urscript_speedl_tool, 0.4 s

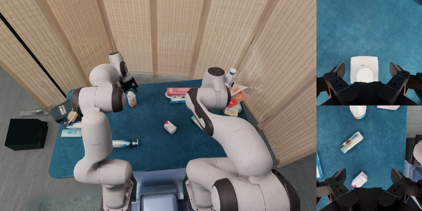R 236 890 512, 1 100 -3, 2 -3 -100, 85. L -217 1071 767, 20 93 -30, -82 -1 -58, 85. Camera 1192, -1 84 53, 100 1 0

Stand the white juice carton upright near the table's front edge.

speedl(in_tool([0.000, 0.000, 0.000, 0.00, 0.00, 0.00]), a=5) # right
rq_move(0) # right
speedl(in_tool([-0.004, 0.001, 0.026, 0.00, 0.00, 0.00]), a=5) # left
rq_move(0) # left
